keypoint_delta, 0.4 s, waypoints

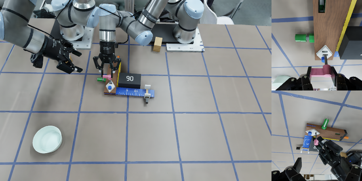R -214 585 479, 65 74 14, -20 0 98, 87. L -114 704 500, -4 79 -62, 100 1 -4, 45. Camera 803, 4 86 51, 100 -5 0

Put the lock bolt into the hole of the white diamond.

R500500500501500496499500505 L502506500458500501537500498
